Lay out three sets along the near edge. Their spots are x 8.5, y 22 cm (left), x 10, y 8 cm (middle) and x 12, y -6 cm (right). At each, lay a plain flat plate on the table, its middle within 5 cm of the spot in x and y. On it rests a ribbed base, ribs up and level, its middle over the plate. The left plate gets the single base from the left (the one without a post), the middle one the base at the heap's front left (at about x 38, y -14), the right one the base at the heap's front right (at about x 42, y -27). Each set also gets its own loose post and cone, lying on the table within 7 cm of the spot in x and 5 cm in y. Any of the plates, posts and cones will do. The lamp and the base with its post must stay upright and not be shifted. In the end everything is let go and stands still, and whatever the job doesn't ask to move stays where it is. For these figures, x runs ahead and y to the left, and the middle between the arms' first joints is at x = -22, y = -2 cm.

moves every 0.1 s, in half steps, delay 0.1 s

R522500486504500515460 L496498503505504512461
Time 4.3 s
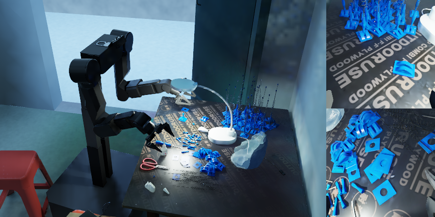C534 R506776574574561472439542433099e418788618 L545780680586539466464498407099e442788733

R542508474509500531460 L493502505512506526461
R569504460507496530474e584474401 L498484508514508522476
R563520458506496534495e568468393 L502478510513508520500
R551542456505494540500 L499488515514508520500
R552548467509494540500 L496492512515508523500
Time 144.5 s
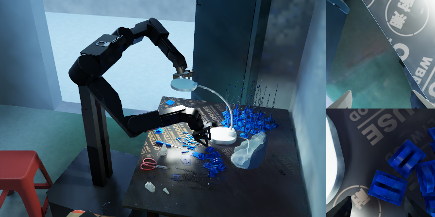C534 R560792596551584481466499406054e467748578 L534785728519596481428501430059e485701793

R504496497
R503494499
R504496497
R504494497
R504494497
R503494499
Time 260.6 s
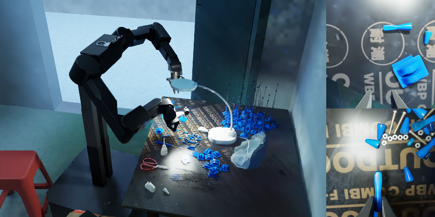C534 R515792626523597508531501405008e462733560 L524785714507596474405499470020e490706790

R490488557499482497493e532482525 L546492556502492496500
R490488557497480496493 L542496559
R486492578500476496493 L555498578502494496500
R487492558501482498493 L546494565504492495500
R491496556498484499493 L530492535504492497500
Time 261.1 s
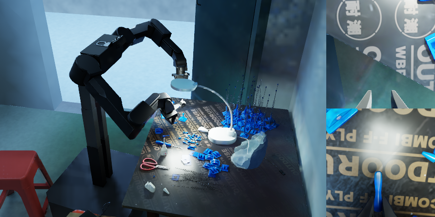C534 R513791641523597512544501410008e469733568 L533786727508596475406499467020e487702792

R494498562499480497493 L513490509
R493498581499476497493 L509490504
R499496547499486497493e532484534 L508490502
R510504538497488496493e529482532 L508490502
R515506537495486497493 L508490502
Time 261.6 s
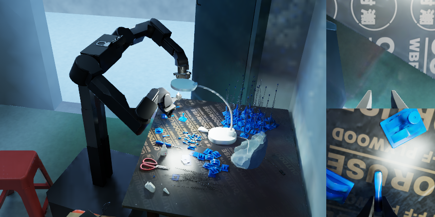C534 R510792655520597516556502417008e475734577 L533786728508596475406499467020e487702792

R514508549496486498493 L505492503
R510504543499488497493 L503496504
R510504525499492497493 L502498505
R507512508 L501498503
R504520502
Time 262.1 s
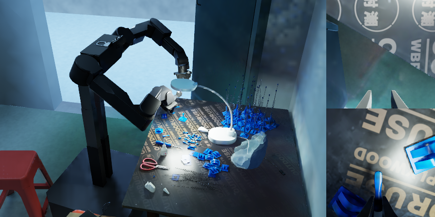C534 R512794664520596518563501423008e479733583 L534785728509596475406500467020e487701792

R504520497
R501518498
R499514502
R499514502
R501514503
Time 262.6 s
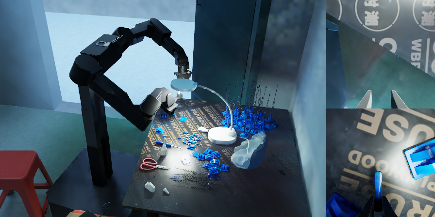C534 R513796663520596518563501422008e479734584 L534785728509596475406500467020e487701793

R499512502
R499510502
R499508502
R499506502
R499504502
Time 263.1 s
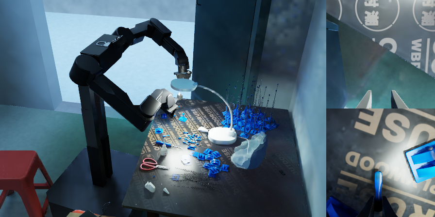C534 R513798663520596518563501422008e479735584 L534785728509596475406500467020e487701793

hold
hold
hold
hold
hold
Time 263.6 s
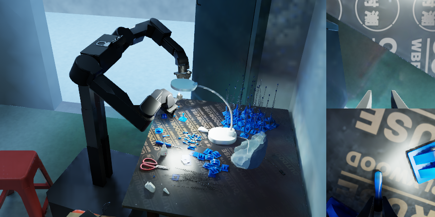C534 R513799663520596517564500423008e479735585 L534785728509596475406500467020e487701793

hold
R500500500498500499518
R500500500500500500518
R500498500500500500514
R501496498
R501492498
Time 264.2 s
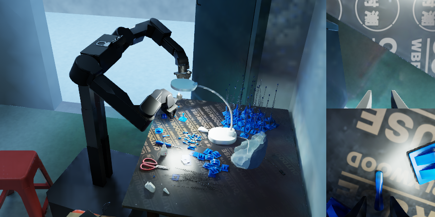C534 R513799664521596517564500423024e479735585 L534785728509596475406500467020e487701793

R500488500
R499474502
R499460502
R507456477504500495500
R517458448508502493500
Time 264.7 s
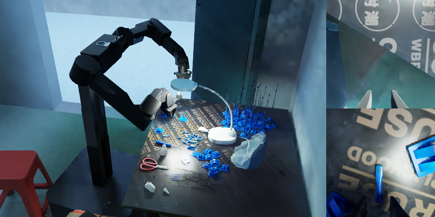C534 R512795664520596517564500423024e478733582 L534785728509596475406500467020e487701793

R516470427505506494500
R519482411503510495500
R517480424505508494500
R516480427505508494500
R516482421505508494500
